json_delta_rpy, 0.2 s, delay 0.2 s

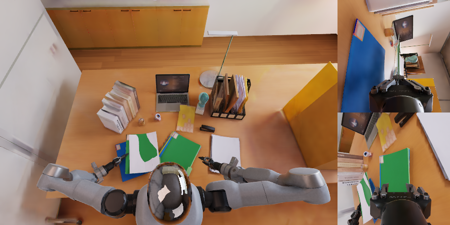R 275 -246 153, 53 53 -66, -38 -55 -75, 51. L 364 280 93, 62 -77 -16, 1 -19 98, 3. Camera -83 11 1361, 53 -4 -85, -6 -100 1

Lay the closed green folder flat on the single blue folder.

{"left": {"position": {"x": -8.1, "y": 23.2, "z": -8.5}, "rotation": {"roll": 1.3, "pitch": 0.0, "yaw": 2.7}, "grip": 0.00}}
